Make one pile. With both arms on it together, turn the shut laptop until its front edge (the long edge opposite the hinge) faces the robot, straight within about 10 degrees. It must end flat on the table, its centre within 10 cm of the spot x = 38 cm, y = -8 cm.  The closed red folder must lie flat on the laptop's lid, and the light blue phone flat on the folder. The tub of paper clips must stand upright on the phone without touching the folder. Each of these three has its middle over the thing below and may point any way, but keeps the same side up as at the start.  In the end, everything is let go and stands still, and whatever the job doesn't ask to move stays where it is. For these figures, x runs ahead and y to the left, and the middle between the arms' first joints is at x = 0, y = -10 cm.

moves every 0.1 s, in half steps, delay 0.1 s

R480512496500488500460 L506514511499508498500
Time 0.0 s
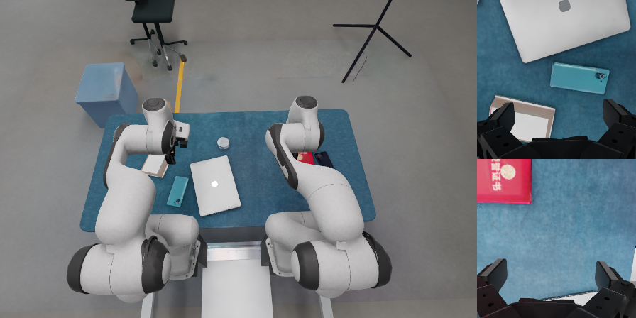C563 R555739379501600499504499400085e558656261 L431740378498600500499500400085e432656260

R458526493502478499460 L509526520499516498500
R425548489504464499460 L516550537497528497500
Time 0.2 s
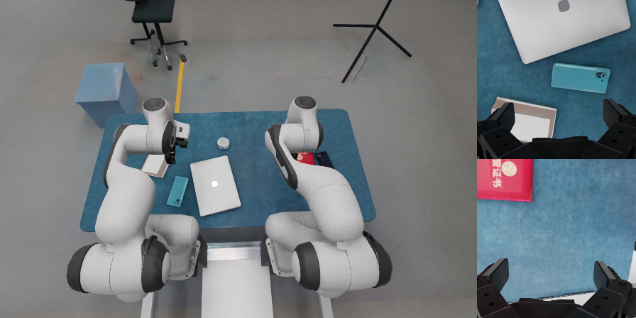C563 R552741379501600499510499400078e559656261 L431741379499600500495500400085e432655261

R409560486506452498460 L521562546496536495500
R398566485504448499460 L524568553496538495500
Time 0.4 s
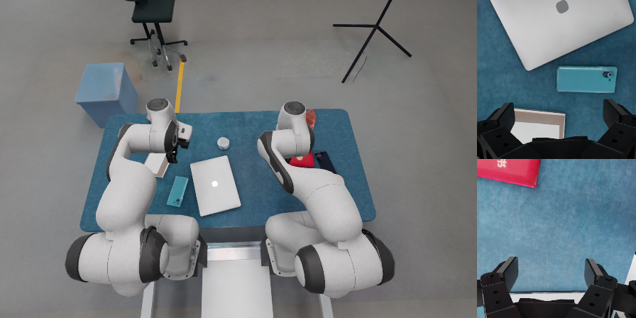C563 R544746377502600501525500403060e561656261 L433747383500600499483499401085e431653268

R398566485504448499460 L523566556496538493500
R399566483504446499460 L524564553496538493500
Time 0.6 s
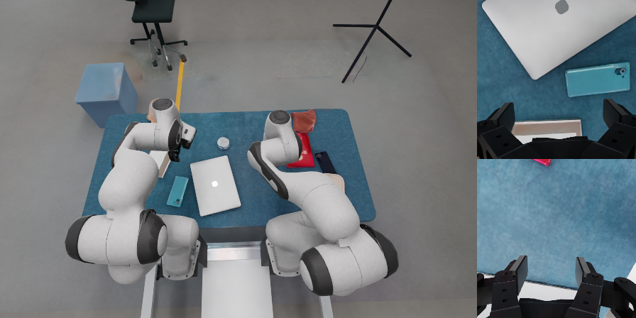C563 R536751376503600502540501408047e563656262 L435752387501600498472498404085e430650275

R401566476506444498461 L525566551496540493500
R405568462504444499470 L528568548496540495500
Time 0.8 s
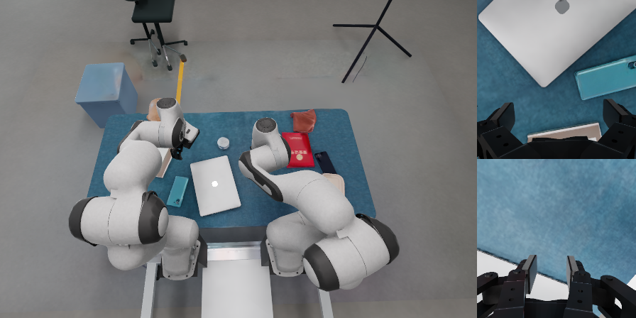C563 R523759373503600505562502422026e564654267 L438761393503600496455497411085e429648288

R407570455504446499479 L532568546494540496500
R415568446504446499487 L531568544496540493500
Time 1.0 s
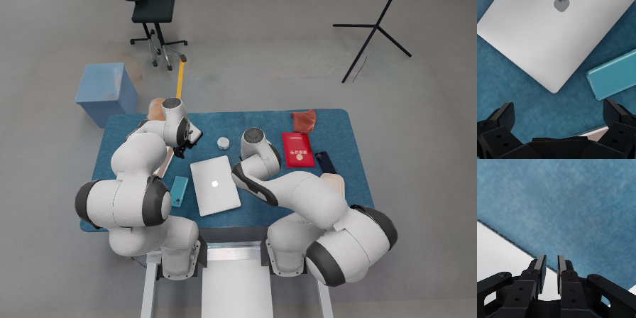C563 R513767369503600507577502437008e565652272 L441768398503600494442497419085e430648298

R419568438504446499500 L531566542496540493500
R427566427504446499500 L531566536496540493500
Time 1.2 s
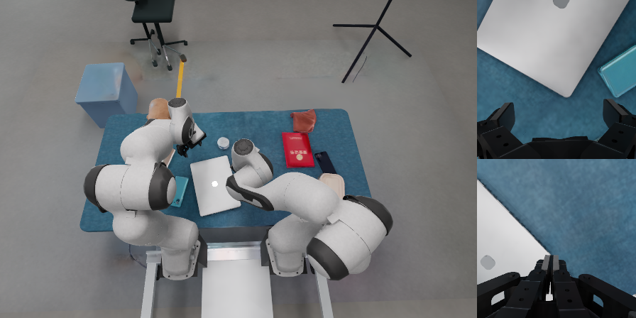C563 R504774363502600509589502454001e564651276 L444775402504600491430497429085e432649308

R431564424504448499500 L534564533496538495500
R437562418504448499500 L536564532496536495500
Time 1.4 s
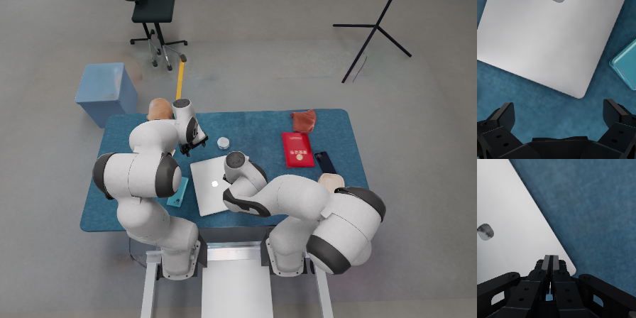C563 R497780355501599510596502473001e562650281 L447782406505599489420497440085e434651317

R438562415504448499499 L533564529496538495500
R441560418504452499499 L532560527496536495500
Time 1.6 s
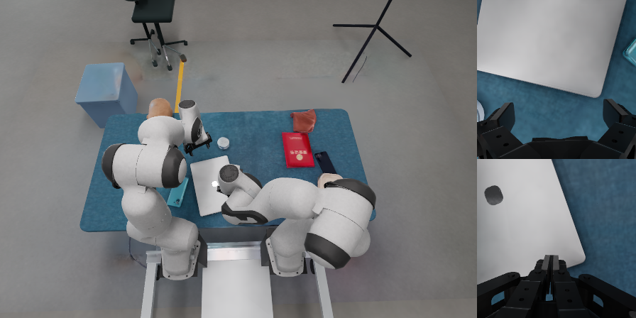C563 R490787346499599512600501493001e559649285 L451789408504599487412498453085e437653324

R445558423504454499499 L532558527496532495500
R458544444502466499499 L524544522496524495500
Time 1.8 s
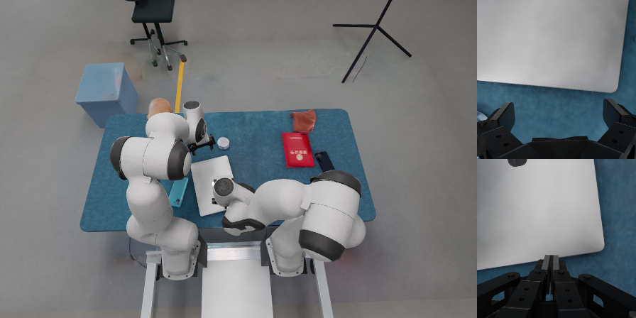C563 R484793337498599513599501512001e553648289 L454795411504599485406499465085e439656331

R468532462502478499499 L516532518497518497500
R485512488501490497499 L505512509499508498500
